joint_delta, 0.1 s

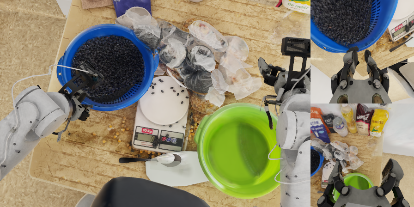R joints -53 -65 80 -113 -64 11 81, 552 -238 304, 79 13 -60, 16 -99 0, 120. L joints 83 -51 -79 -124 48 0 -86, 352 241 132, 31 -18 -93, -50 -87 0, 16. Camera 185 -7 1277, 19 5 -98, 25 -97 0

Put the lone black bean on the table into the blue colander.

L643585465448484523608504
